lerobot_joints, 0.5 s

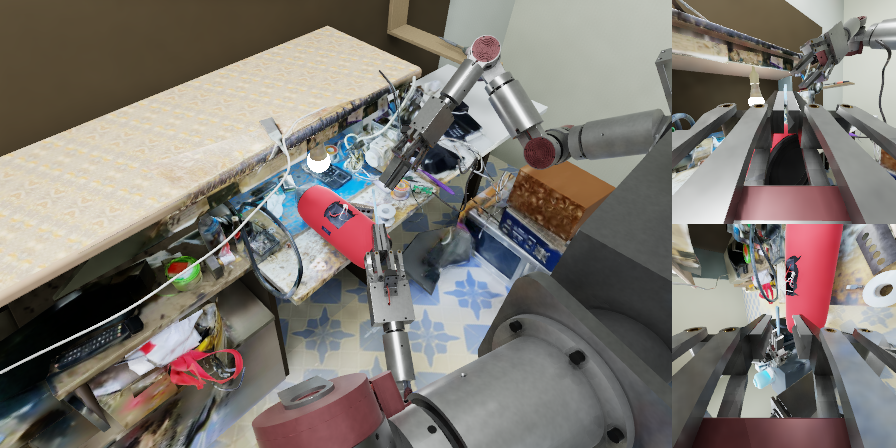R joints 143 -83 -65 -68 46 115 20, 439 -113 194, 2 79 -61, -2 -61 -79, 25. L joints 58 95 25 -42 77 86 -144, 379 -20 142, 76 -57 31, -59 -81 -6, 3. Camera -15 476 845, 50 -46 -73, -68 -73 0
{"right_j1.pos": 143.3, "right_j2.pos": -82.7, "right_j3.pos": -65.0, "right_j4.pos": -67.8, "right_j5.pos": 46.2, "right_j6.pos": 114.7, "right_j7.pos": 19.6, "right_grip.pos": 30, "left_j1.pos": 57.8, "left_j2.pos": 95.1, "left_j3.pos": 24.5, "left_j4.pos": -41.8, "left_j5.pos": 77.5, "left_j6.pos": 85.7, "left_j7.pos": -144.4, "left_grip.pos": 4}

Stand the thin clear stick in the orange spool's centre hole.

{"right_j1.pos": 144.2, "right_j2.pos": -82.8, "right_j3.pos": -65.3, "right_j4.pos": -65.0, "right_j5.pos": 45.9, "right_j6.pos": 113.8, "right_j7.pos": 19.1, "right_grip.pos": 28, "left_j1.pos": 56.7, "left_j2.pos": 96.3, "left_j3.pos": 25.8, "left_j4.pos": -41.0, "left_j5.pos": 75.8, "left_j6.pos": 85.5, "left_j7.pos": -144.4, "left_grip.pos": 0}
